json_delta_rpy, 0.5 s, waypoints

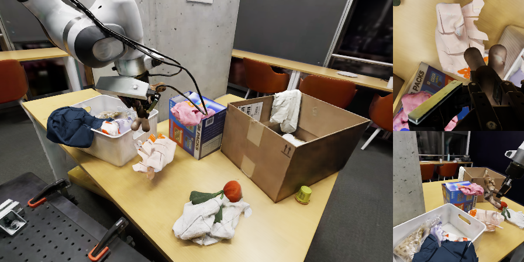R 607 39 290, 26 11 -96, -38 93 1, 22. Camera 172 -432 606, 74 44 -51, 54 -84 7

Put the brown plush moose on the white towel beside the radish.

{"arm": {"position": {"x": -74.9, "y": -188.1, "z": -9.5}, "rotation": {"roll": 0.1, "pitch": -1.6, "yaw": 18.6}, "grip": 0.00}}
